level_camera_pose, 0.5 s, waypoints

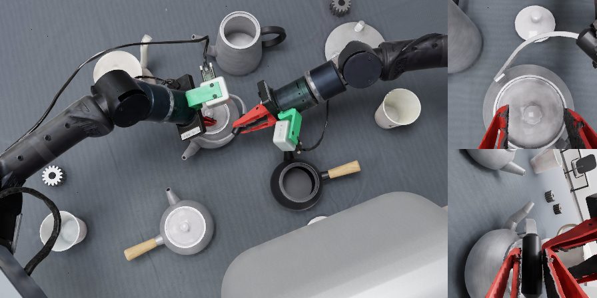R 30 797 192, -83 43 -35, -53 -80 28, 14. L -29 808 223, 54 83 15, 27 -1 -96, 40. Camera 919, 0 98 18, 100 0 0
R508699298417543465447420528014 L493702306554583515527499404040

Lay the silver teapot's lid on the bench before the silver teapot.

R510701298414539468452416527000 L495705306553583515529499404040
